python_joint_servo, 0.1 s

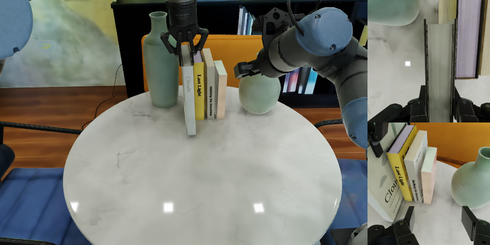R joints -19 -61 -147 -29 48 46, 399 -263 245, 76 16 -63, 21 -98 0, 60. L joints -127 -128 -54 -86 88 -38, 519 -99 231, -1 -5 -100, 1 -100 5, 30. Camera -297 -59 616, 80 -3 -60, -5 -100 -3
right.servo_j([-0.328, -1.066, -2.574, -0.507, 0.838, 0.801])
right.gripper.move(0.060)
left.servo_j([-2.219, -2.236, -0.944, -1.508, 1.537, -0.670])
left.gripper.move(0.030)

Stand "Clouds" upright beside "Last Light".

left.servo_j([-2.221, -2.241, -0.942, -1.510, 1.537, -0.671])
left.gripper.move(0.000)
